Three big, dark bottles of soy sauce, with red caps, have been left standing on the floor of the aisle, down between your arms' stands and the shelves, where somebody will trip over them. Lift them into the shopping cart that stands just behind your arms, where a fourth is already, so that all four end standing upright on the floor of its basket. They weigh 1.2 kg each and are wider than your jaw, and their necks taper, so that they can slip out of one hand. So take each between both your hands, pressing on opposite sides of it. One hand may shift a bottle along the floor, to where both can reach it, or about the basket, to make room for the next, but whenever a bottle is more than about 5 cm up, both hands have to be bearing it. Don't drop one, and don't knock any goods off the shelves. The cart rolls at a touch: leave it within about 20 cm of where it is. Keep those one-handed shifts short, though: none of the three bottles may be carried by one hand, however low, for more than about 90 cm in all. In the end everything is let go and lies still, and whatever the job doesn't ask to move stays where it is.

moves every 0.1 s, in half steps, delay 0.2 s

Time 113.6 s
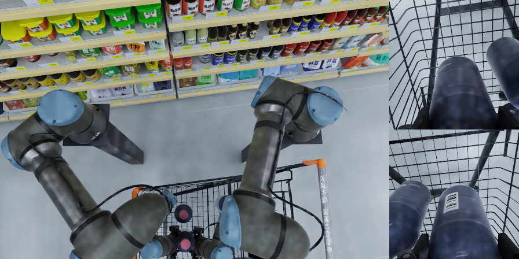C577 R501849197465593500493497400079 L487849197527596496508502600080

R490522505 L511512487
R490520505 L513510487
R490518507500498502500 L513510489496498496500
R491520507 L515512489
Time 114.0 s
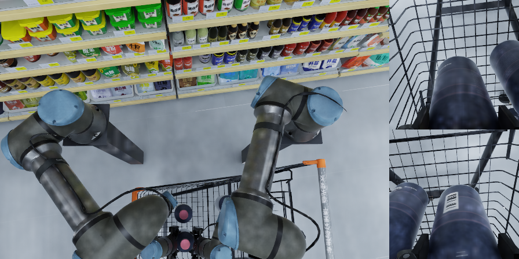C577 R500854197464593500495498400079 L486854196527596497506501600080

R491518509 L515508489496496496500
R490516507 L513508489
R490514507 L513506489
R490514507 L513504491
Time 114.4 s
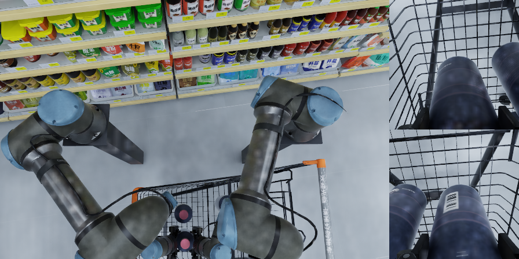C577 R500858197464593499496497400079 L486858196527596497504502600080

R490512507502500502500 L515502491
R489512509 L515502491
R491510507 L515500489498498498500
R491508507 L515500489
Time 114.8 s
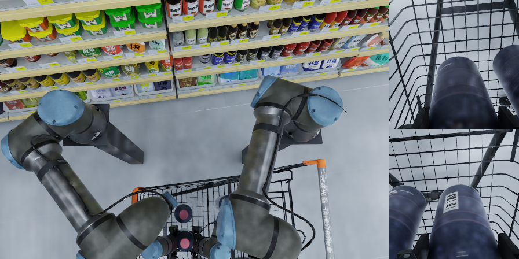C577 R500860197464593499496498400079 L486860196527596497504502600080

R491506507 L515498489
R491506507500500502500 L515498489
R490506507 L515496489
R490506507 L515496489
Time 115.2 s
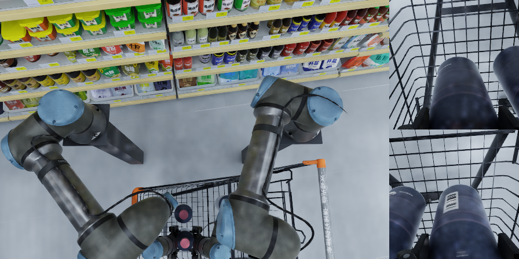C577 R500862197464593499497498400079 L486862196527596498503501600080

R490506507 L515496489496498496500
R491504507 L515496489496498496500
R491504507 L515496489496498496500
R491504507 L515494489
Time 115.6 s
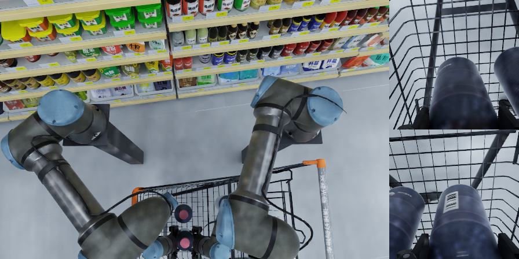C577 R500863197464593498498497400079 L486863196527596498503501600080

R491506507 L515496489
R491506507 L515496489
R491506507502500502500 L515496491
R490506507 L515496489
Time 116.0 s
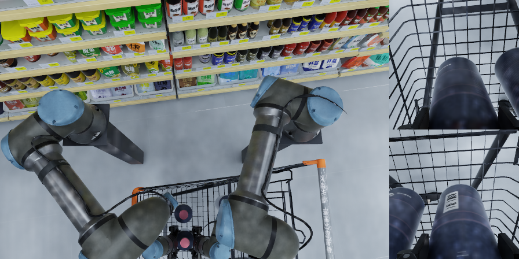C577 R500864197464593498498497400079 L486864196527596498502501600080

R490504507 L515494489
R491502507 L515492489
R491500507 L515490491
R491500507 L515490491
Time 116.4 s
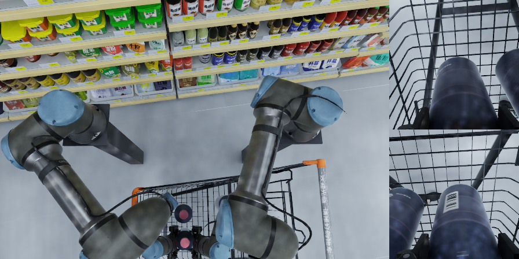C577 R500865197464593499498498400079 L486865196527596498502502600080

R491500507 L515490491
R491500507 L515490491
R491500507 L515490491
R491500507 L515490491
R491500507 L515490491
R491500507 L515490491
R491500507 L515490491
R491500507 L515490491
R491500507 L515490491
R500500504 L504496494
R506500500 L494502500
R514482501 L486484501
R520466501 L480466503
R518422501 L484420503
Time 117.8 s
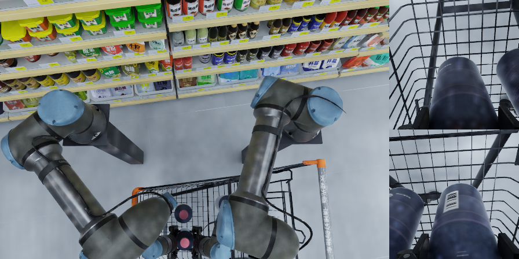C577 R501865197463593499498498400079 L485864196528596497502503600079

R512392499 L490390503
R510360503498498498500 L491358507
R512354505 L489350509498500498500
R514346499498500496500 L494344504
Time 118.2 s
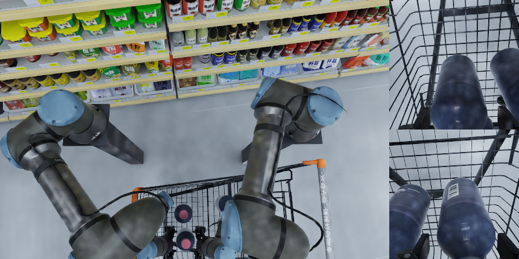C577 R504848198463593500498499400079 L482848197528596497502503600079

R512344495 L496346500500500496500
R513350487500500496500 L500354494502500494500
R511360487502500496500 L501362490504498494500
R511384485 L501388488
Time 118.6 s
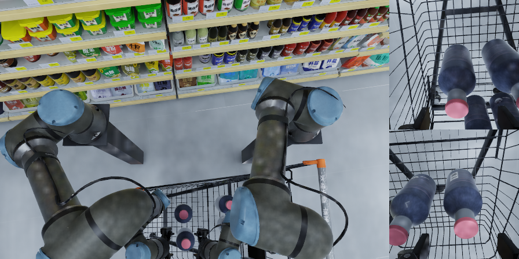C577 R506824198465594499498499400079 L481824197529596497503503600079

R509402487 L501406488502498496500
R507434490 L500436494
R505452492500500498500 L502452496
R502476496 L502478498
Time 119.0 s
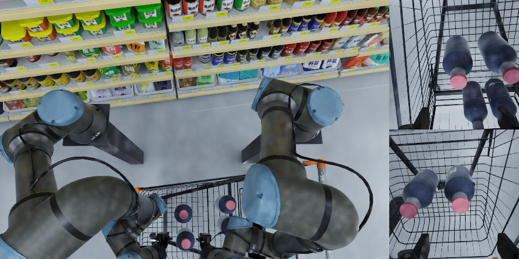C577 R507802196466594501498500400078 L481803195532595499502501600079

R502488496 L502488498
R500496496
R500496496
R500496496
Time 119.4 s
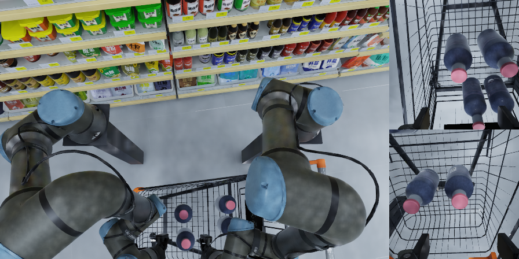C577 R508800196467594501498500400078 L481800195532595499502501600079

R500496496
hold
hold
hold
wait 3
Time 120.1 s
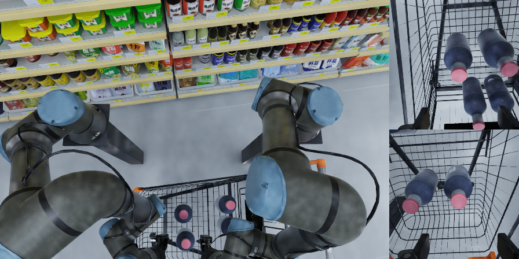C577 R508799195467594501498500400078 L481800195532595499502501600079

hold
hold
hold
hold
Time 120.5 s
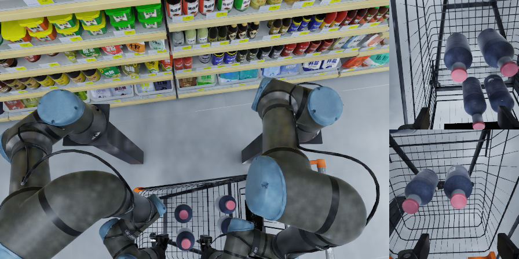C577 R508799195467594501498500400078 L481800195532595499502501600079

hold
hold
hold
hold
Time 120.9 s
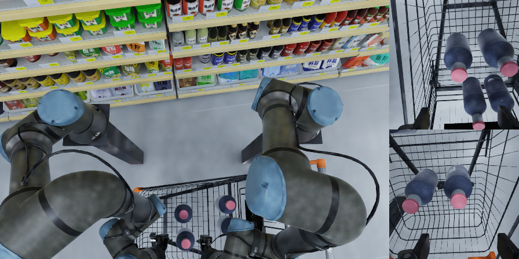C577 R508799195467594501498500400078 L481800195532595499502501600079

done
